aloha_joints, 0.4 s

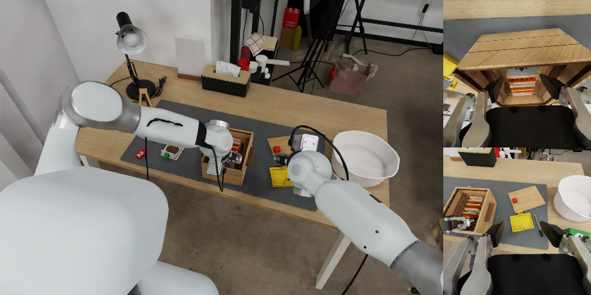R joints 61 26 -94 113 131 -26 43, 586 -236 194, 66 8 -74, 12 -99 -1, 75. L joints -56 -87 107 -84 4 -5 43, 624 -7 76, 53 1 -85, -2 100 0, 75. Camera -74 -188 968, 63 18 -75, 28 -96 0
[-0.981, -1.524, 1.871, -1.469, 0.064, -0.089, 0.751, 0.74, 1.067, 0.461, -1.643, 1.981, 2.293, -0.456, 0.743, 0.75]

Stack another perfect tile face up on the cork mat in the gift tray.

[-0.899, -1.471, 1.788, -1.463, 0.160, -0.085, 0.821, 0.34, 1.067, 0.461, -1.643, 1.981, 2.293, -0.456, 0.743, 0.75]
